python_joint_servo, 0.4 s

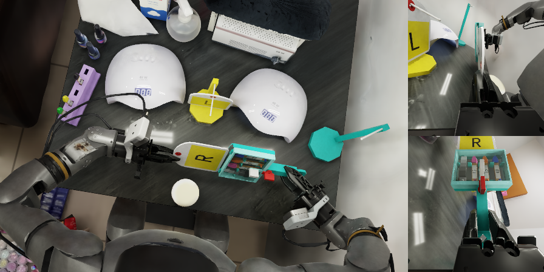R joints -42 -83 104 26 -32 -53 -71, 212 -234 98, 64 72 -27, 46 -8 88, 18. L joints -28 59 -55 -1 -67 0 -54, 202 18 96, -1 -99 -10, -89 -4 46, 3. Camera 146 30 859, 15 -9 -99, 17 -98 11
right.servo_j([-0.726, -1.454, 1.812, 0.454, -0.563, -0.923, -1.233])
right.gripper.move(0.018)
left.servo_j([-0.487, 1.025, -0.968, -0.012, -1.173, -0.006, -0.950])
left.gripper.move(0.003)

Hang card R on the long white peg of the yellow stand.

right.servo_j([-0.724, -1.459, 1.816, 0.464, -0.567, -0.928, -1.231])
right.gripper.move(0.000)
left.servo_j([-0.476, 1.037, -0.956, -0.012, -1.192, -0.014, -0.953])
left.gripper.move(0.000)
